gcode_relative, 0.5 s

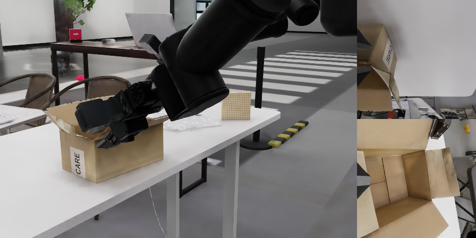R 423 208 124, 19 72 -66, 97 -25 0, 0. L 351 398 121, 81 -9 -58, 58 -4 82, 24. Camera -291 961 373, 59 -77 -25, -79 -61 0

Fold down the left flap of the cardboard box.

T2 G91 G1 X34.0 Y59.4 Z-1.4 A0.7 B6.2 C1.4 S3.1
